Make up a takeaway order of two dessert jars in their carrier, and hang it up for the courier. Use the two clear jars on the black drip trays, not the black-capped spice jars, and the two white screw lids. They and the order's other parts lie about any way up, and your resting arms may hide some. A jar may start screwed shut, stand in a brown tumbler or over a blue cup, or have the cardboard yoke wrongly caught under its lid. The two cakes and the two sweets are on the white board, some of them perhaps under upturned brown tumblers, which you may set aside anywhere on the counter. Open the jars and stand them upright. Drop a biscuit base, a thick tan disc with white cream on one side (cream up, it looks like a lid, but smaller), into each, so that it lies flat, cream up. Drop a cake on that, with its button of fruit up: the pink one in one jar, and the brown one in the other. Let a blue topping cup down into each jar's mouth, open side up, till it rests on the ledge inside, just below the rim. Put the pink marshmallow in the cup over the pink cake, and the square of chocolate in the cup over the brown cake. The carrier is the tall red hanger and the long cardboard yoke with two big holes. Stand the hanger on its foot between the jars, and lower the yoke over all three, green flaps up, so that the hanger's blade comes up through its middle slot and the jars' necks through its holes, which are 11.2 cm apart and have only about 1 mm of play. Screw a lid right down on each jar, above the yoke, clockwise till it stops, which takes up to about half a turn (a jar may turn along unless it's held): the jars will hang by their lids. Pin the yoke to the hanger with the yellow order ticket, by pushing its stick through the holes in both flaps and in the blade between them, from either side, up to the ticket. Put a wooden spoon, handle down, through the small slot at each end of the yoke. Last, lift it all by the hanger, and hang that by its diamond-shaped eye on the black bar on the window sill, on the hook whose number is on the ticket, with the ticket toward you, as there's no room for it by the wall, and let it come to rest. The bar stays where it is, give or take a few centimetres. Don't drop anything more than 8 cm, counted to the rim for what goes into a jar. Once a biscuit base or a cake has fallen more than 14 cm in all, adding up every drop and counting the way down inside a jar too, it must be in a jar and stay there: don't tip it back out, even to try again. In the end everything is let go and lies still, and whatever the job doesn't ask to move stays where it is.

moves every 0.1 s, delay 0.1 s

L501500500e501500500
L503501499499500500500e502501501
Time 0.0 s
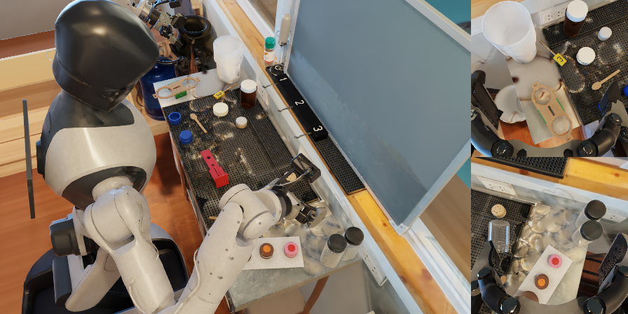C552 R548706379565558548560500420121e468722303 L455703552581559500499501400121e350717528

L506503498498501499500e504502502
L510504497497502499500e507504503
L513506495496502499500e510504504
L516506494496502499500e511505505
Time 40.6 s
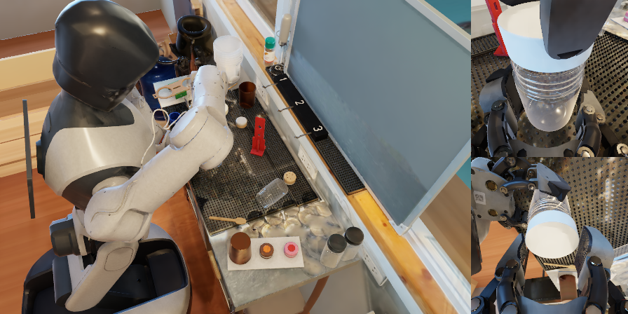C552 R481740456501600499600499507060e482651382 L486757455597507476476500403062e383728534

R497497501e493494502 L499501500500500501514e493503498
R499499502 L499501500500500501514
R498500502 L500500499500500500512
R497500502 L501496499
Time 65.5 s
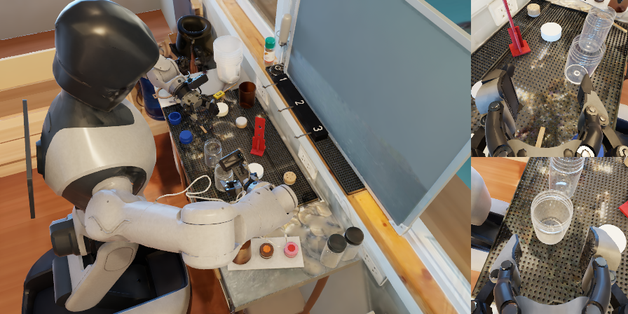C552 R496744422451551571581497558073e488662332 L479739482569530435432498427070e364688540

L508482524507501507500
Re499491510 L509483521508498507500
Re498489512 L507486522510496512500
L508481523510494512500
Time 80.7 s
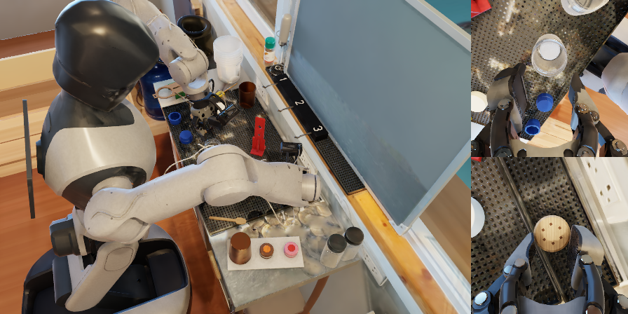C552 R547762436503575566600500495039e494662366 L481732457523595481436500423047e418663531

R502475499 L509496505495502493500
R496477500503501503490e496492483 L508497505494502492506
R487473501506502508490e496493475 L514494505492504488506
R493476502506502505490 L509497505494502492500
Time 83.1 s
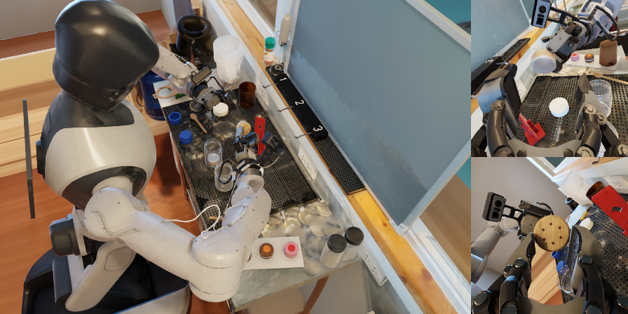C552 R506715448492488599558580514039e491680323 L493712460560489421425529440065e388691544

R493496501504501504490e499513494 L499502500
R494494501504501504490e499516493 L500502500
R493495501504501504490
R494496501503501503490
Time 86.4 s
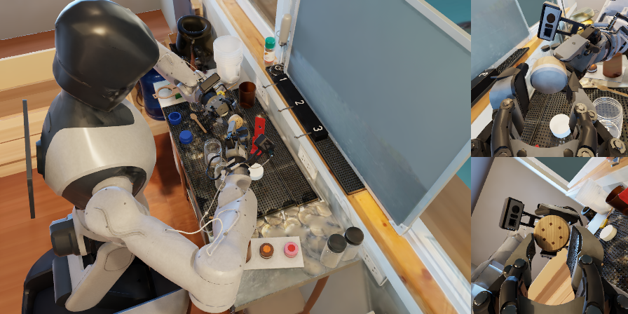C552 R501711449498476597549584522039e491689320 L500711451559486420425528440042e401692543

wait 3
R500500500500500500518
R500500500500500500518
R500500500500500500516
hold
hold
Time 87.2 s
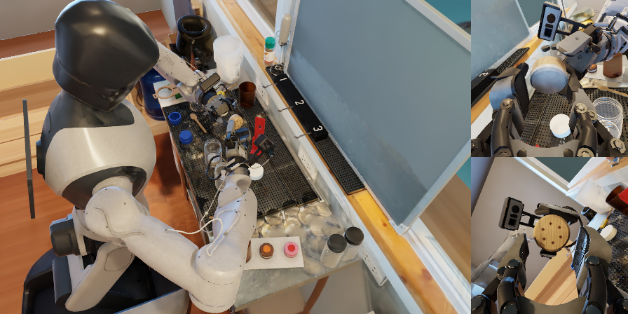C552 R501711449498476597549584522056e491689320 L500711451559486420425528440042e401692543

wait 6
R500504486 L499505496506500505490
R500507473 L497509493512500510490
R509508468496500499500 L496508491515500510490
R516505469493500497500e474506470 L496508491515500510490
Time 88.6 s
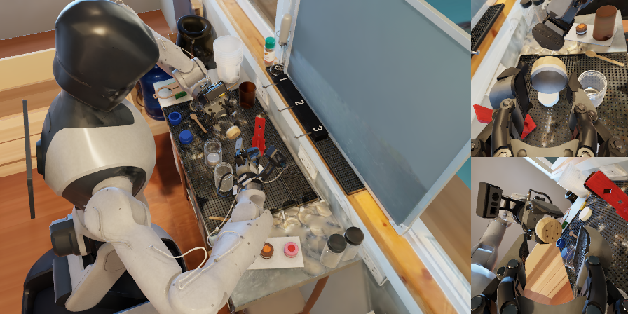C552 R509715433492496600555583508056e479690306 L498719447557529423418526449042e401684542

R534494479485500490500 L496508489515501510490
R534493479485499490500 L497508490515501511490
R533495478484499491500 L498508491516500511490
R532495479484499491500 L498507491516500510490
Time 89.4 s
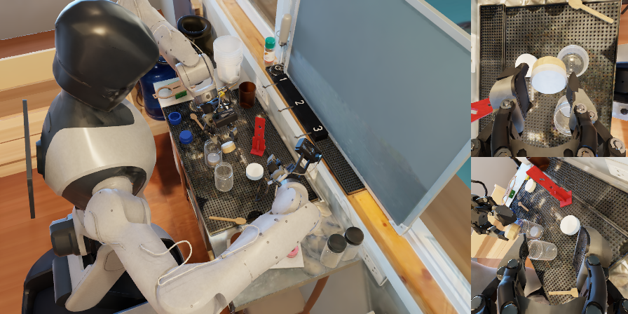C552 R532715415492545589575561475056e478682307 L494728439538576448410517460042e420667532

R519497473483498491500 L499508491515500511490
R517495473483499490500 L498509490515500511490
R514495472483499490500 L499509491516500510490
R511496471483498491500 L498509491516500511490
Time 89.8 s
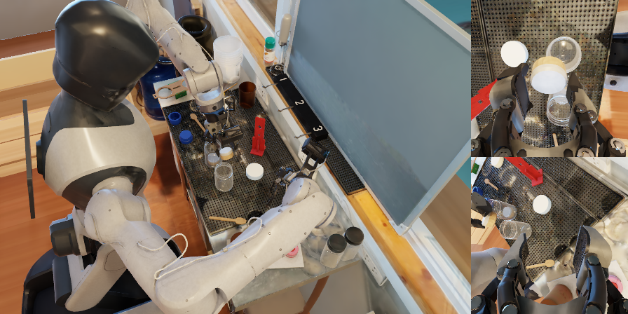C552 R539715403497567574583543464056e479678308 L493732436524591467408511463042e432661520

R510496470483498491500 L498509492516500511490
R509496470483498490500 L499510492516500511490
R505496483490499494500 L500506495509500506490
R504497485492499495500 L501505495508500505490
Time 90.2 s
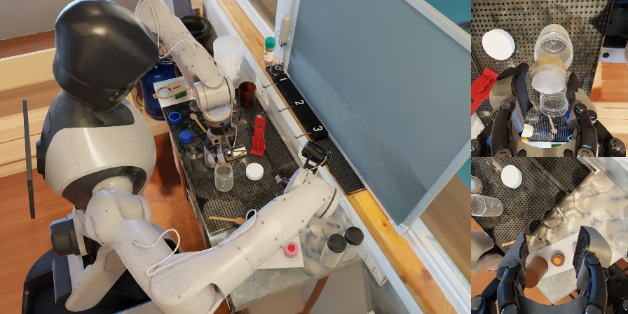C552 R543715392505582557588524458056e478674309 L491735433509599487406504465042e442657504

R505500480489498495500 L499506497510499507490
R505498482489498495500 L499507494510500506490e509490465
R503497490494500497500 L501504497505500503490e501487475
R502497492495500497500 L503501500
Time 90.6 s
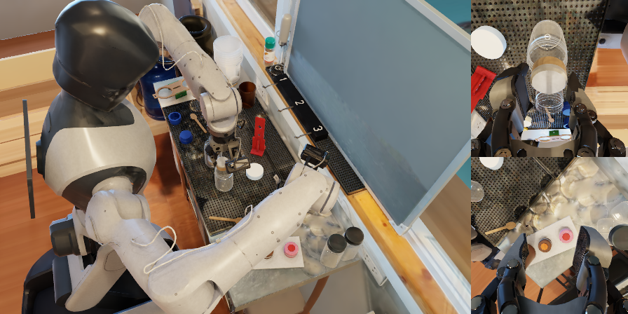C552 R544715385509589546590512458056e477672309 L490738431500600498406500465042e446655494

R502499490494499497500 L502500502
R502499490495499497500
R502499492496500498500 Le496490491
R501499493496500498500e496490502 Le495488490
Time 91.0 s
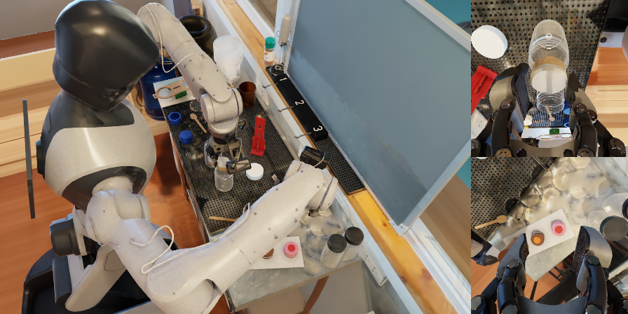C552 R545714382512591539590506458056e476671309 L490738431500600498406500465042e445653492

R502499494497500498500e495488502 L502500503
R502497496498499498500 L501501502
R502497496498499498500
R502498496497500498500 Le497494493
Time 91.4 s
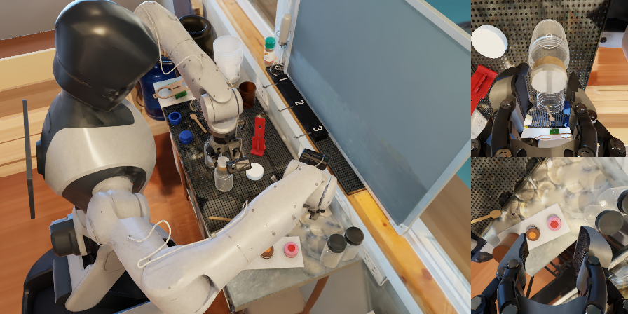C552 R546715379514592535591502458056e475668310 L490738431501600499406500465042e444650490

R501499497 Le497492492
Re497491503
Re497491502
R500497500
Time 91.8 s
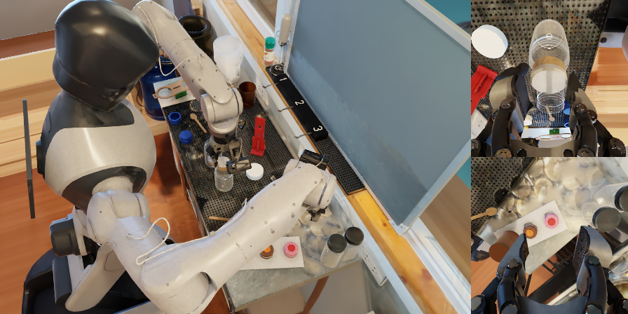C552 R546715378515593533591500458056e475667310 L490738431501600499406500465042e443648488

R500497501
R500498502
R500499502
hold
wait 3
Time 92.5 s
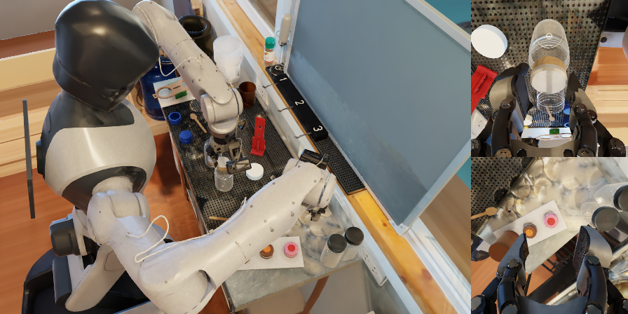C552 R546715378515593533591500458056e474666310 L490738431501600499406500465042e443648488

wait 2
L500505500
L500508500
L499510501501499500490
L499509500
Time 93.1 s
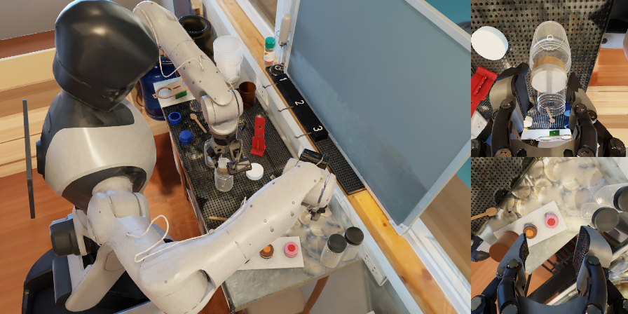C552 R546714378515593533591500458056e474666310 L491739431501600499407501465042e443649488

L499508500
L499507500
L499506501
L498506501
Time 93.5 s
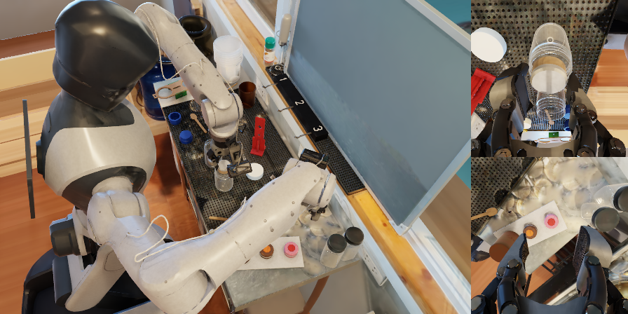C552 R546714378515593533591500458056e474666310 L491742431501600499407501464042e444650487

L499507501
L499505500
L499503500500500500514
L499501500500500500508
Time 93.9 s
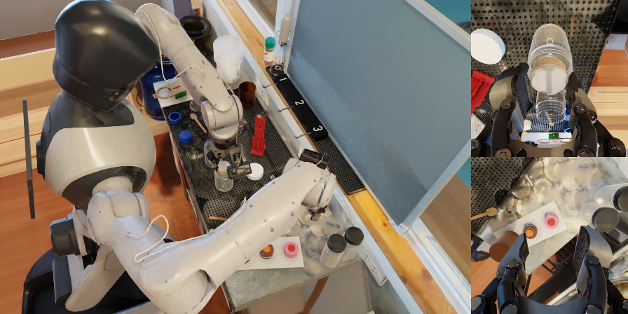C552 R546714378515593533591500458056e474666310 L491743431501600499407501464042e444650487

L499501501500500500506
hold
hold
hold
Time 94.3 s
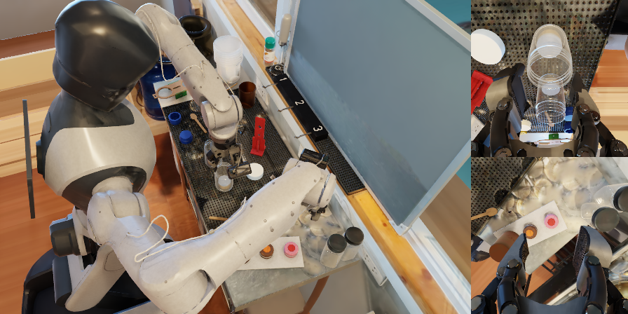C552 R546714378515593533591500458056e474666310 L491743431501600499407501464050e444650488

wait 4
R499512497497500502500 L500491500
R498525495494499503500 L500482500
R498534493491499504505 L501474499
R497535493491499504505 L501472499
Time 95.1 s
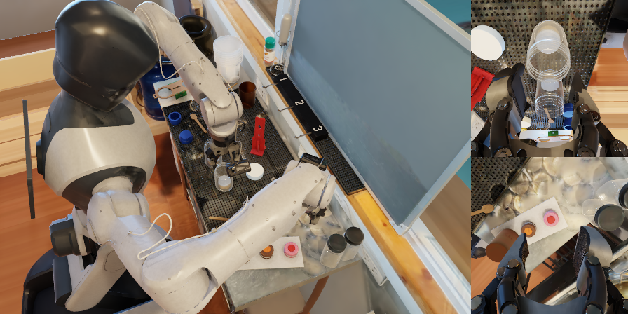C552 R546720377513595528591500459057e475666311 L490740431501600500407500464050e443649488

R497535493491499504506 L502482499
R497535493491499504500e508495512 L502493499
R497535494491499504505e509495514 Le496493494
R497535492491499504500 Le495492493
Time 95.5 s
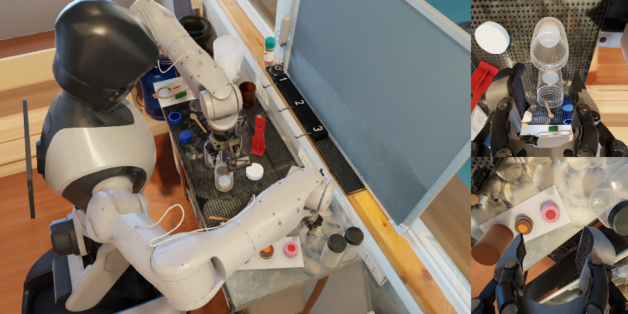C552 R545733375508598517592500460064e479665315 L490734431501600499407501464050e442647488

R497532493492499504500 L501498501
R498528494493499503500
R499522495494499502500
R499513497496500502500
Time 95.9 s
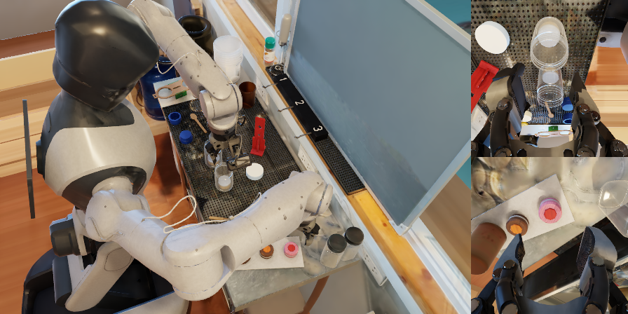C552 R544745373503600507592500461066e482665319 L490734431501600499407501464050e441645487

R500510497497500501500
R500511497497500501500 Le497494494
R499512497497500501500e504496509 Le496494493
R500510497e503495509
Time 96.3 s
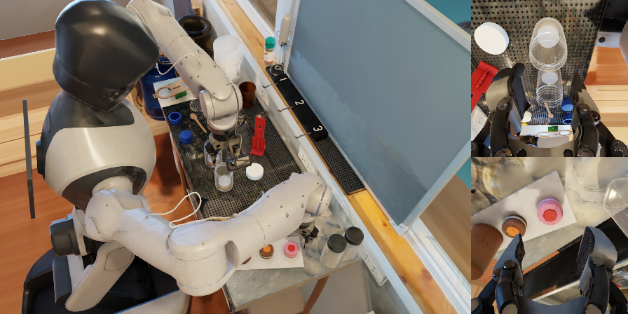C552 R544749372502600503592500461066e484665322 L490734431501600499407500464050e440644486

R500507497498500501500
R500505498498500501500
R500505498
R499506498498500501500
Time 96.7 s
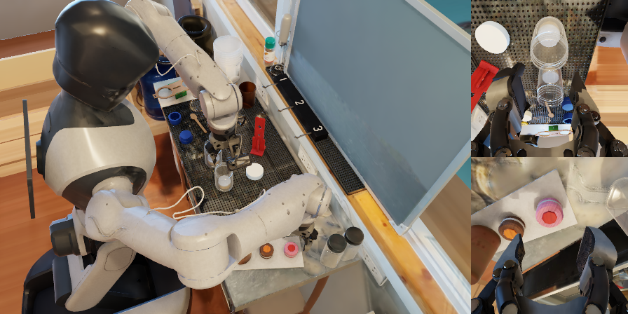C552 R544752372501600501592500461066e485664324 L490734431501600499407501464050e440643485

R500506498
R500505498
R500503498
R500502499 Le498497496
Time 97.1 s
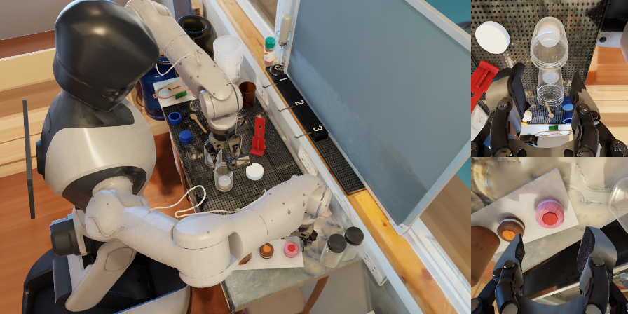C552 R543753371500600500592500461066e486664325 L490734431501600499407501464050e440643485

R500502499 Le498497496
R500502499
hold
hold
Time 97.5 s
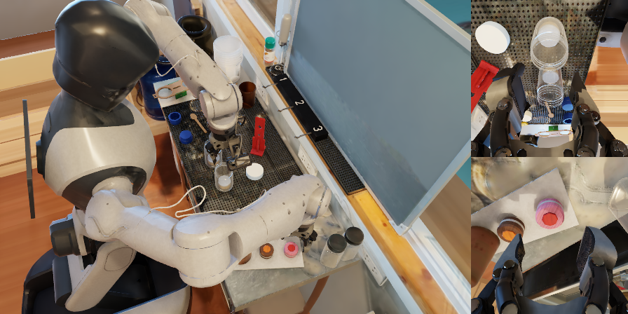C552 R543753371500600500592500461066e486664325 L490734431501600499407501464050e439643484

hold
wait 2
R500509500
R499517500499501500500
R497518499
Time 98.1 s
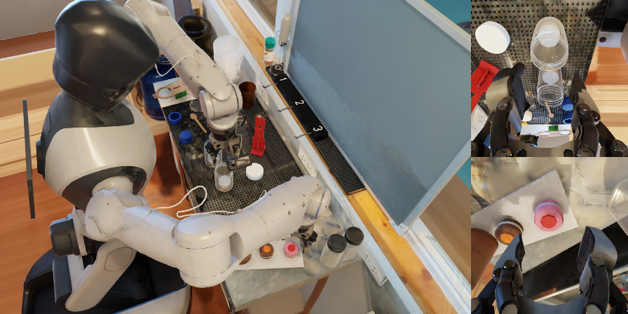C552 R544756371501600499592499461066e486665325 L490734431501600499407501464050e439643484

R497515500
R498512500
R498510500
R499506500
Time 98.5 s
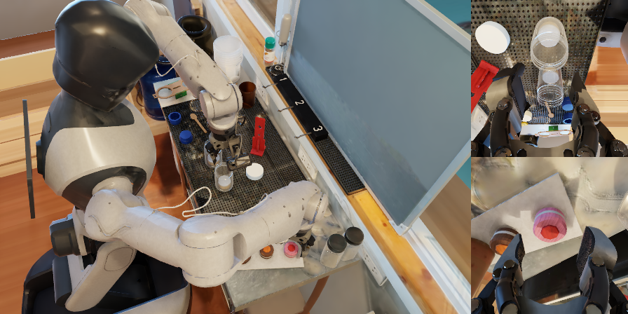C552 R543761371500600499592499460066e487667326 L490734431501600499407501464050e439643484

R499505500
R500506500
R500506500
R500506500
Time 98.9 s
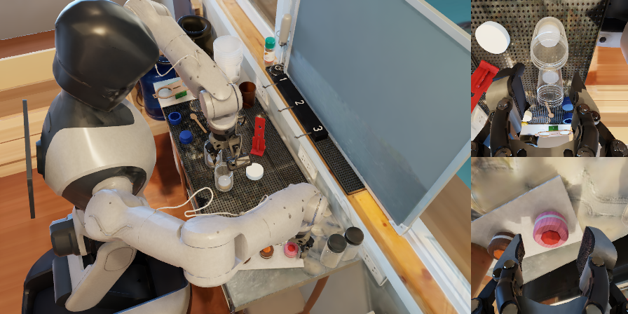C552 R543764371500600499592499460066e488668326 L490734431501600499407501464050e439643484

R500506500
R500504499
R500502499500501500460
R500500500500501500460
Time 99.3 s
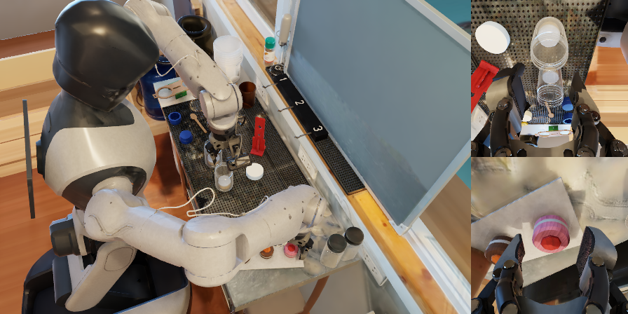C552 R543766371500600499592499460060e489668326 L490734431501600499407501464050e439643484

R500500500500500501460
R499500500500500501460
R499500500500500500460
R499500500500500500460
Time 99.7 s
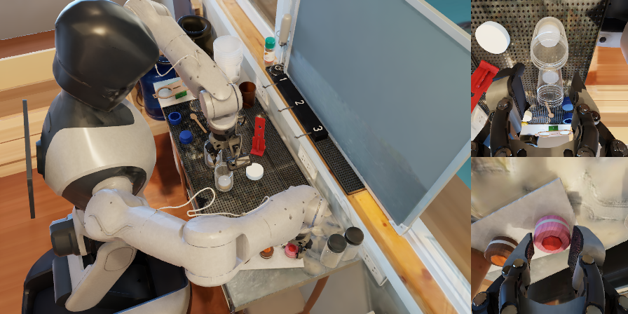C552 R543766371500600499592500460043e489668326 L490734431501600499407501464050e439643484

hold
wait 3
R499484500 L493492512503498499507
R499469500 L485483523505496498507
R498456506 L481476531506494497514
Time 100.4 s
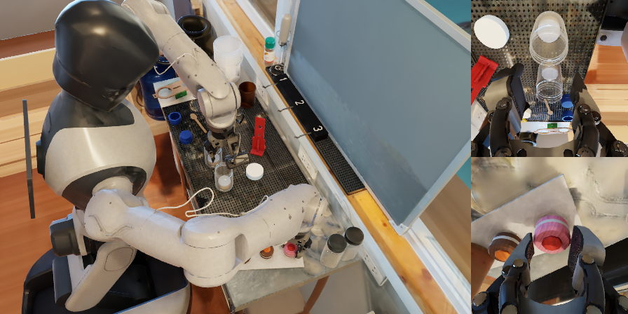C552 R542762371499600499592500460043e488667326 L489732434502600502407503462053e437641485

R493452511 L479474533507493497510
R490457516 L482480527506495498513
R488465519 L486486521504496498508
R486471518 L488490518503496499505
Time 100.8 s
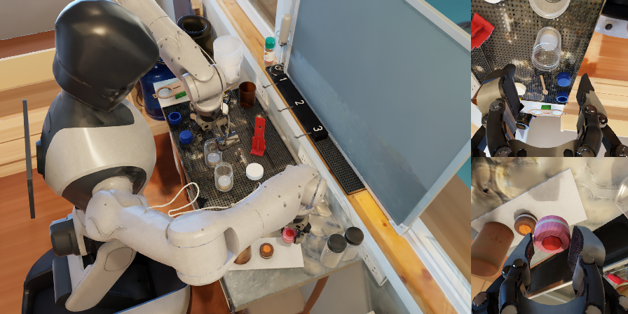C552 R539746376499600499591500459043e484661325 L481723445505599511411509455069e426634490

R484476520 L486491523503495499500e476487504
R482481522 L483491527504494499500e472486504
R479488525 L481493530504494498500
R478492525e495483515 L480496530503493499500
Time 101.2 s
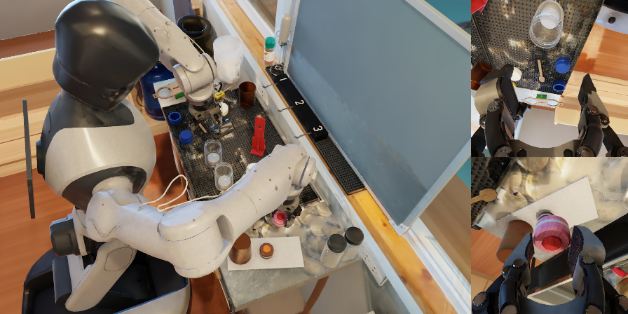C552 R532738384500600500591500459043e481656327 L475719455506599516415513449072e417629493

R477496526e496483517 L480498531502493499500
R479497525 L480499530502493499500
R478498526 L480500530501494500500e473496512
R478498528 L480500530500494500500e472497512
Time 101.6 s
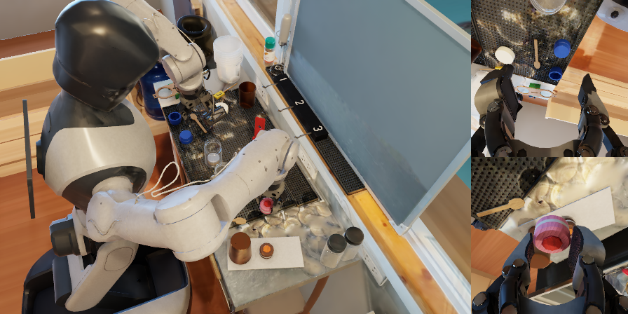C552 R522737394499600499591500459043e480651332 L467719467505598519420516442072e407628500

R478499528 L481500530499493500500
R478499527499500500490 L481500530499493500500
R477500527 L480502530498494500500
R477500527 L480504529497494500500
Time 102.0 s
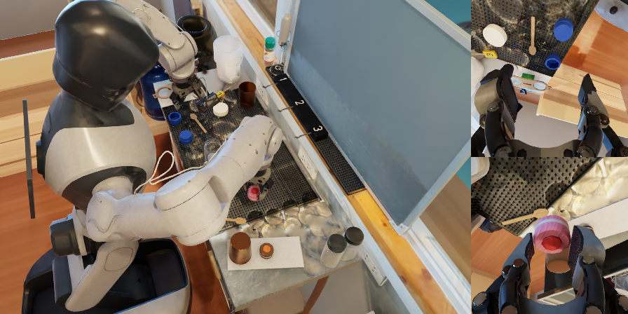C552 R513737405499600499591500458043e480648339 L460719479504598518426515434072e396629506

R477500527 L480510527497494501500e473507514
R477500527 L482514526497495501500e476507512
R477500527 L483520524497495500500
R477500527 L485524520496496500500
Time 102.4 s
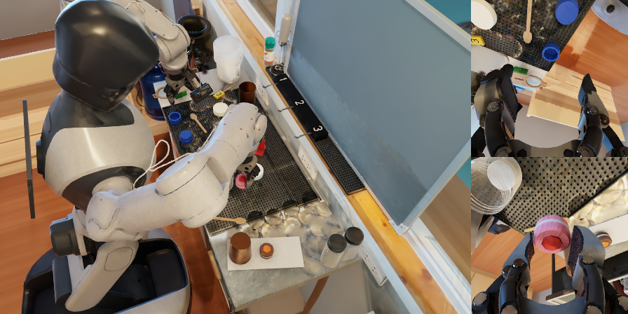C552 R504737415499600499591500458043e481646346 L453723490502599514431512428072e387633514

R477501527 L486527517495497501500
R476501527 L487529516495497501500
R476500527 L487530515495497501500e490516516
R477500528e504503520 L486530515495497501500e490517516
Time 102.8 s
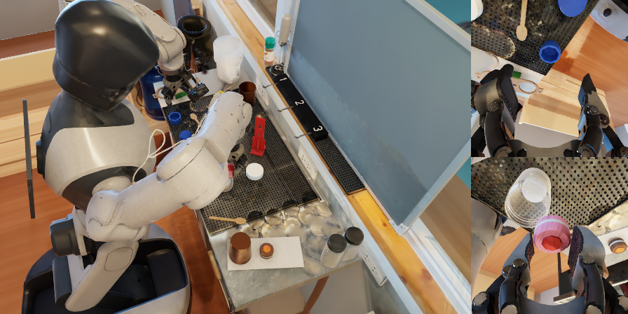C552 R495737426499600498591500458043e481644354 L448734498502600509435508425072e382639521

R487500517e505504511 L491518509497498501500
R494501506 L492515507498499500500
L493518509498499500500
L491519508497498501500
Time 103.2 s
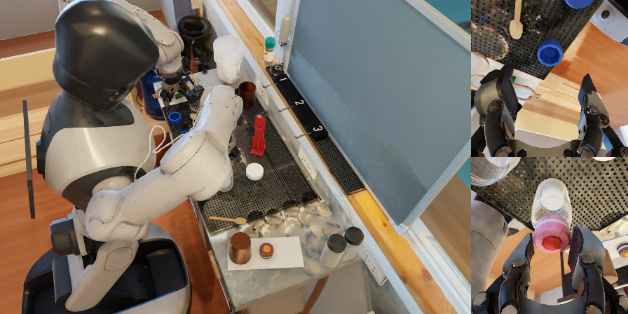C552 R490737431499600499591500459043e482645359 L445742502501600505437505423072e379644526

L494511504
L495509502498499500500
L496509504
L496509504
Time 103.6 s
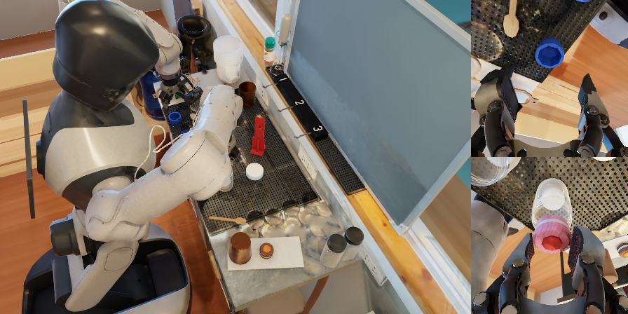C552 R490737432500600499591500459043e482645359 L443746505501600503438503421072e377647528

L497508502498500500500
L497507502
L497505502
L498504502
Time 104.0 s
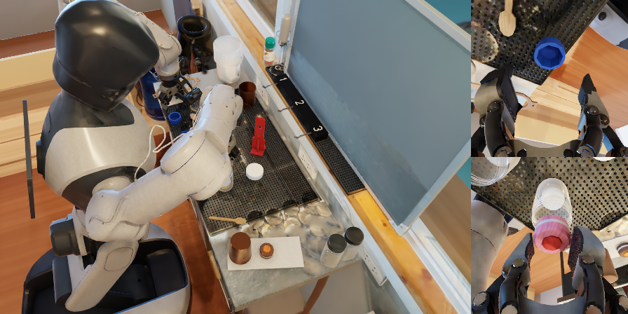C552 R490737432500600498591500459043e482645359 L441749506501600501439501421072e376649530

L498504501499499500500
L498505501
L499504501
L500502501
